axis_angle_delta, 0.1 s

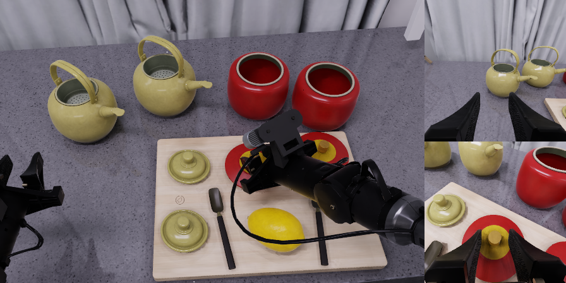R 402 -81 63, 69 39 -62, 49 -87 0, 39. L 358 283 160, 98 -2 -21, -2 -100 1, 39. Camera 15 32 641, 59 -5 -80, -9 -100 0

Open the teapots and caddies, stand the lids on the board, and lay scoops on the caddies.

right position: -0.2 -0.1 0.8; rotation: -0.89 0.12 0.44 0.4; gripper: 4.0
left position: 0.0 0.0 0.0; gripper: 4.0
